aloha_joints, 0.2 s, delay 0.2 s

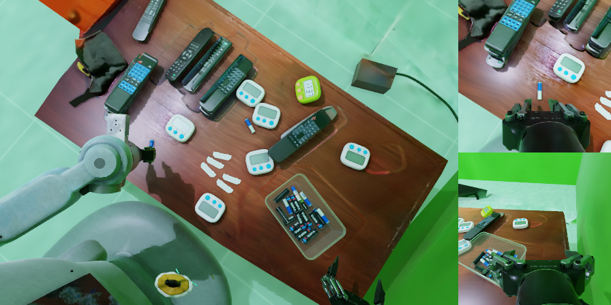R joints -88 70 47 106 11 -24 -28, 420 -320 146, 78 24 -58, 28 -96 -3, 103. L joints 84 -78 -22 -118 -80 35 -81, 257 247 59, 19 15 -97, 66 -76 1, 35. Camera 282 -40 1012, 13 13 -98, 70 -71 0
[1.463, -1.367, -0.382, -2.060, -1.404, 0.603, -1.406, 0.34, -1.532, 1.224, 0.827, 1.855, 0.194, -0.424, -0.492, 1.00]

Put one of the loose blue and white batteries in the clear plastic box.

[1.417, -1.310, -0.354, -1.976, -1.429, 0.548, -1.358, 0.33, -1.532, 1.224, 0.827, 1.855, 0.194, -0.424, -0.492, 1.00]
